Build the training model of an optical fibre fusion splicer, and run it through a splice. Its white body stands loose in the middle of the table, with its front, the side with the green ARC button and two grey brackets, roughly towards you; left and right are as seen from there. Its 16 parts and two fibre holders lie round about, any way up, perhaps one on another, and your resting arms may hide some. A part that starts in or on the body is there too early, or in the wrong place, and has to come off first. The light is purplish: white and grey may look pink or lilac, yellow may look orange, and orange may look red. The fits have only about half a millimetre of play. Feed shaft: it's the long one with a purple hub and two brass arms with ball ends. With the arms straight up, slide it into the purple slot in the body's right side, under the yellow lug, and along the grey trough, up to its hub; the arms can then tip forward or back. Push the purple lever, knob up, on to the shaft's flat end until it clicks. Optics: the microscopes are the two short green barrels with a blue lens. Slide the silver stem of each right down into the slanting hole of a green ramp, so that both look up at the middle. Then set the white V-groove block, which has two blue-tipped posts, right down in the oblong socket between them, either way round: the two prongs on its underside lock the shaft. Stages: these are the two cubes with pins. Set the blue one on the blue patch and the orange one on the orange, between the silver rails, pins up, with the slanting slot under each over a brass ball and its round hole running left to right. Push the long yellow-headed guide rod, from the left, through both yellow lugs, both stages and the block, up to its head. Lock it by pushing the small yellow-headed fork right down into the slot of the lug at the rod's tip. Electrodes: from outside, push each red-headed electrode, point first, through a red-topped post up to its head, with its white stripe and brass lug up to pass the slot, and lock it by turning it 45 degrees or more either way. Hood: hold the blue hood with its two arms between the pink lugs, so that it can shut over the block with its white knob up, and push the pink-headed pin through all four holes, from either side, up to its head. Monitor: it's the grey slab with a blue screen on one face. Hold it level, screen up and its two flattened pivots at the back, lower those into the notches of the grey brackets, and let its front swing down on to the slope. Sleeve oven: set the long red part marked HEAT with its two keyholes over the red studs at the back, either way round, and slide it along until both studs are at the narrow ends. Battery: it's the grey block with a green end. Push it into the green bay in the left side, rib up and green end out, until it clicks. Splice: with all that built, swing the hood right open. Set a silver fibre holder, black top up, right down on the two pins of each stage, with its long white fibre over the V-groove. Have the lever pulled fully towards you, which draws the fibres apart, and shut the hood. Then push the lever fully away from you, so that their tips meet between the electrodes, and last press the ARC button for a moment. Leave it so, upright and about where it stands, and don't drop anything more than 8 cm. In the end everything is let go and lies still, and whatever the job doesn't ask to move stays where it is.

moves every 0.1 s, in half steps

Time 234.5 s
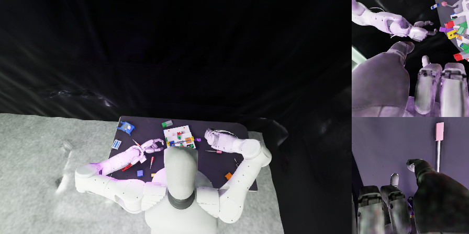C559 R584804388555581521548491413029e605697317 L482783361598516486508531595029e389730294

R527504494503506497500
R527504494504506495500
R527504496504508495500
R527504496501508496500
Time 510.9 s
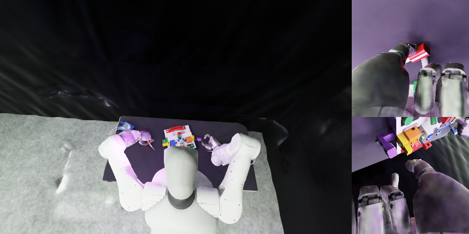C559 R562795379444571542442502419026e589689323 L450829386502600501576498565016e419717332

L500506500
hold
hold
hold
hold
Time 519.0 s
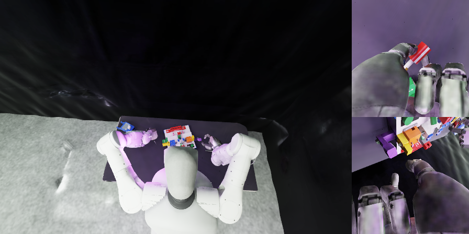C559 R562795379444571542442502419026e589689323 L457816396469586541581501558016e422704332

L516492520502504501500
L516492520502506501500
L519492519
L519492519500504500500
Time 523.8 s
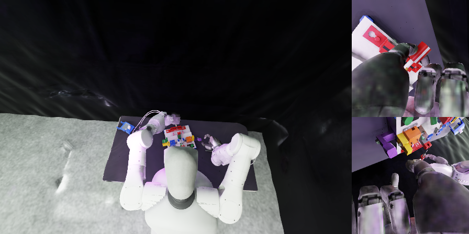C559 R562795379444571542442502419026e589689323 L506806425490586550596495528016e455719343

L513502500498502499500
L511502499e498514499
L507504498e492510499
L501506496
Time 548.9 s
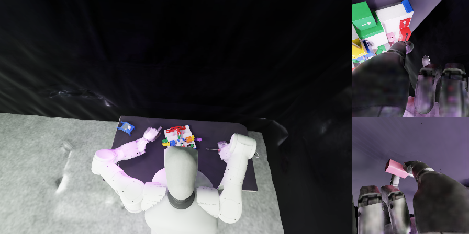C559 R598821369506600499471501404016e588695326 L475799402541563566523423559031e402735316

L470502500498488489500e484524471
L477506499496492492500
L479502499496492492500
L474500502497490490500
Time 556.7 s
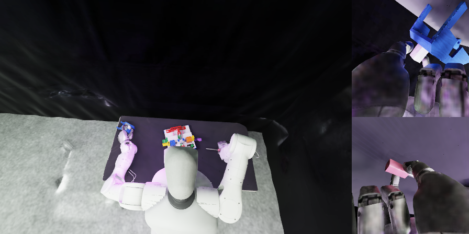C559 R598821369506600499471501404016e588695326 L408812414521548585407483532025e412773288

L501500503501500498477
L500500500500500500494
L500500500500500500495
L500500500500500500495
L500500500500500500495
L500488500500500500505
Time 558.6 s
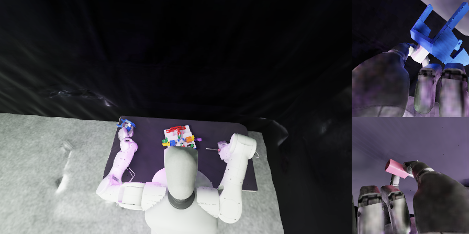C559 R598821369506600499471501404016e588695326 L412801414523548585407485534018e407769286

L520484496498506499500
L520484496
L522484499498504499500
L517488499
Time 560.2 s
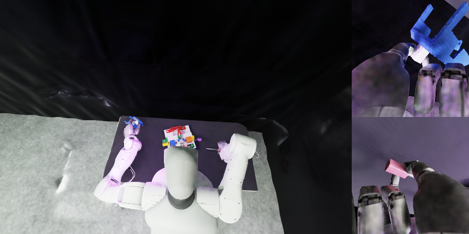C559 R598821369506600499471501404016e588695326 L430787412535551579412488547018e405768284

L524486498
L522486497500504500500
L522484497500506500500
L515488499
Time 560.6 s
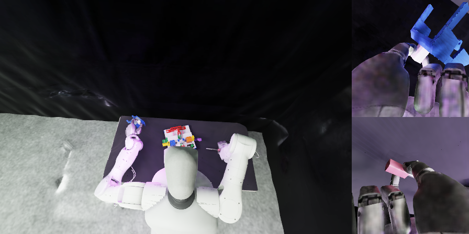C559 R598821369506600499471501404016e588695326 L434784412538551577414488550018e405768284

L518490498499504497500
L523488495499506497500e514514496
L522486497e516518495
L525488496498504499500
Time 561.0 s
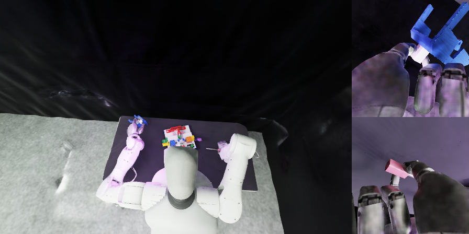C559 R598821369506600499471501404016e588695326 L439781411541551576416490553018e408771284

L525486496498506499500
L525488496498506499500
L525488496
L518492498501504498500
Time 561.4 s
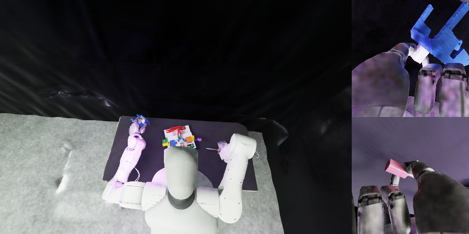C559 R598821369506600499471501404016e588695326 L444779410544552573418490556018e414776283

L520494496499504497500e511508499
L523490495498504499500e512508502
L527488494501506498500
L525490496501506498500
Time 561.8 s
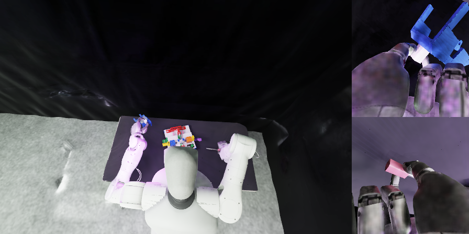C559 R598821369506600499471501404016e588695326 L449777409547552572420491559018e417778283

L525490496498506499500
L525490494e539524498
L527490494499504497500e537522498
L520492496
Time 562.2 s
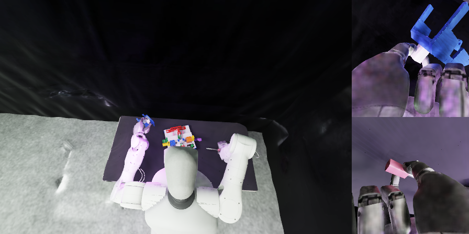C559 R598821369506600499471501404016e588695326 L454775408549553569422492562018e423782282

L518492496500504500500
L525492494500506500500
L525492494501506498500e535516497
L525492494501506498500e544520496
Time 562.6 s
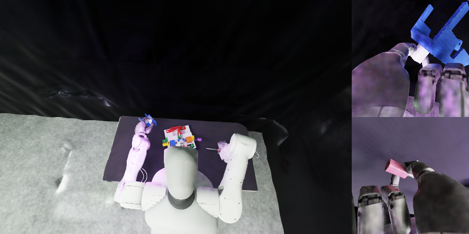C559 R598821369506600499471501404016e588695326 L459773407553552567424493565018e428784282

L528492493499506497500
L526490492498506499500
L525490494e540514499
L520494496500504500500e554518497
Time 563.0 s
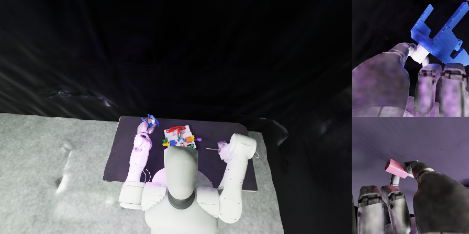C559 R598821369506600499471501404016e588695326 L464771405555553565427493568018e435787282

L523494493501506498500
L526492492501506498500
L526492492e541510497
L526492492498504499500e554512497
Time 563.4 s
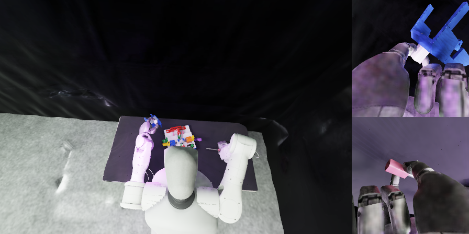C559 R598821369506600499471501404016e588695326 L469770404557553563429493570018e441788282

L528492493499506497500
L525492494501506498500
L526492492501506498500e537506498
L522494493e543506498
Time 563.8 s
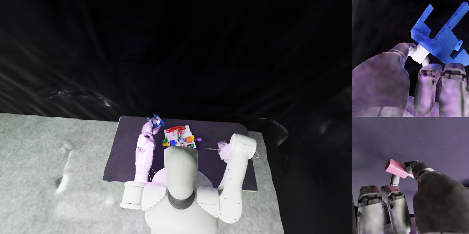C559 R598821369506600499471501404016e588695326 L474768402560553560432494573018e447789282

L522496493501504498500
L524494491500506500500
L527494490500506500500
L527494490500506500500
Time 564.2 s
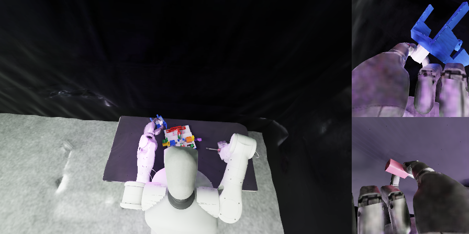C559 R598821369506600499471501404016e588695326 L479767401563552558435495575018e450790281

L526496492500506500500e518502498
L526496492501506498500e520502498
L527494490501506498500
L520494492
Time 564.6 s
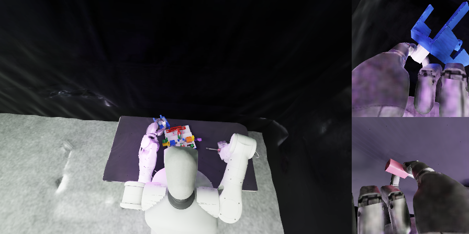C559 R598821369506600499471501404016e588695326 L485766399565552555438495578018e453790281

L520496492500504500500
L525498489500506500500
L525498489500506500500
L525498489501506498500
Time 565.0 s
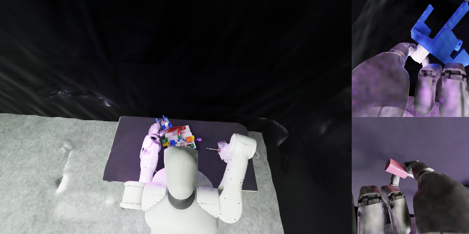C559 R598821369506600499471501404016e588695326 L489766397567552553441495580018e454790280

L525498488501506498500
L527498488500506500500
L527498490500506500500
L520498492
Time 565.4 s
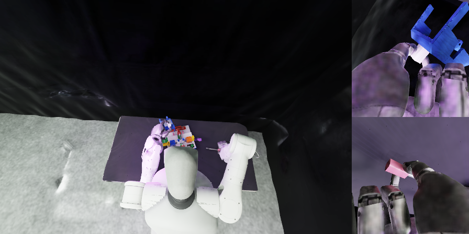C559 R598821369506600499471501404016e588695326 L495765394570551550445495583018e455790279

L518500491500504500500
L523504489501506498500
L525504488503506499500
L525504488502504501500
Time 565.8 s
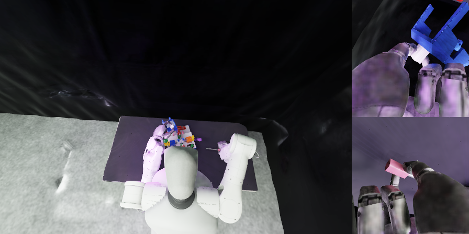C559 R598821369506600499471501404016e588695326 L500766392572551548448495585018e455790278

L523504487500506500500
L523504487501506498500e488500498
L525504488503506499500e486500497
L518504491
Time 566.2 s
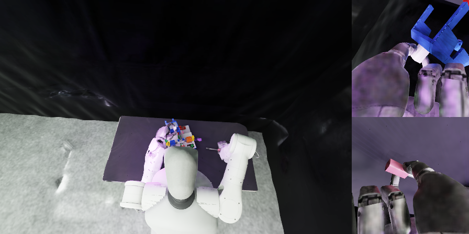C559 R598821369506600499471501404016e588695326 L505767389574550545451494587018e453790277

L516508491500504500500
L518514489
L518516489502504501500
L518516489503506499500
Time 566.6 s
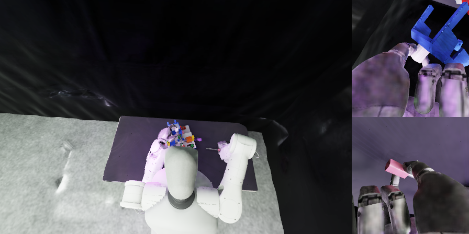C559 R598821369506600499471501404016e588695326 L509770387575550543454493589018e453790275

L518516489
L519516487502504501500
L519516487e480498497
L513512492500504500500e480498502
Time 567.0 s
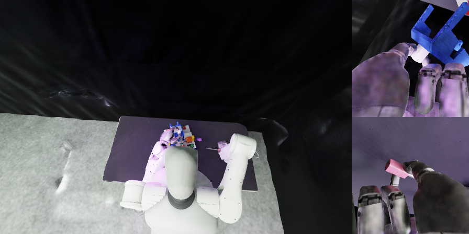C559 R598821369506600499471501404016e588695326 L513773384576550541456493590018e451790273

L511514493
L516518491503504499500
L516522491
L514522490502502501500
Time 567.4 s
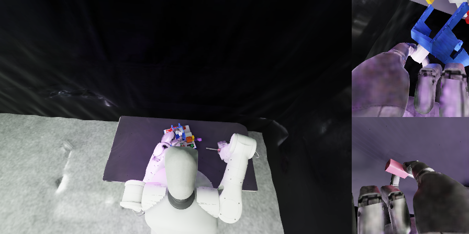C559 R598821369506600499471501404016e588695326 L516777382577549540459492591018e450790272

L514520490502504501500e484498499
L514520490e480498502
L511520491502504501500
L511516493
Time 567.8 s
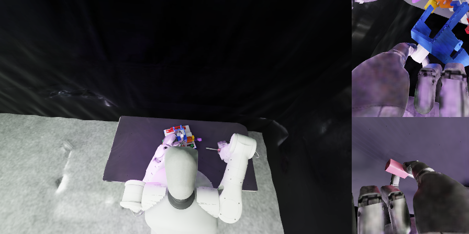C559 R598821369506600499471501404015e588695326 L519782380578549538461491592018e447790272

L508516496
L505518498
L503516497
L503514499
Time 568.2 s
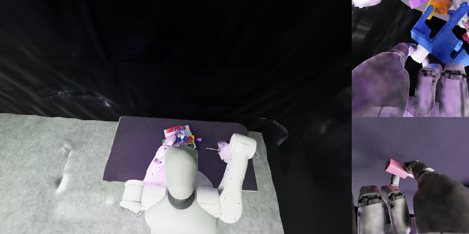C559 R598821369506600499471501404015e588695326 L520785380578549538461491592018e447790271

L503514499e485498506
L503512499e484498505
L501510498
L503504499
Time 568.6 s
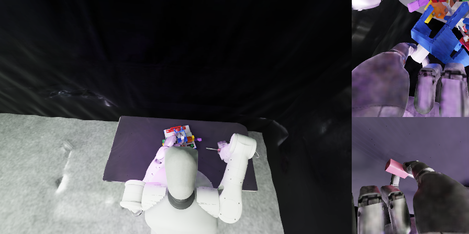C559 R598821369506600499471501404015e588695326 L520788379578549538461491592018e445790271

L502506501
L500508500
L500506500
L500506500
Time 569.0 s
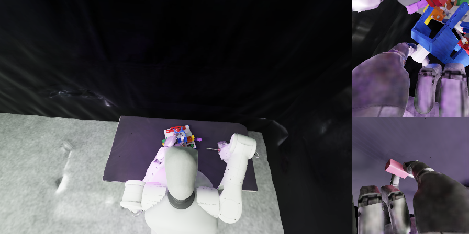C559 R598821369506600499471501404015e588695326 L520789379578549538461491592018e445790271

L500508500
L501508498
L503508499
L502508501e489498507
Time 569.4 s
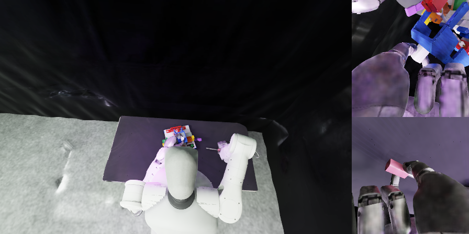C559 R598821369506600499471501404015e588695326 L520791379578549538461491592018e445790271

L500506500e487498506
L497506501
L500508500
L500506500
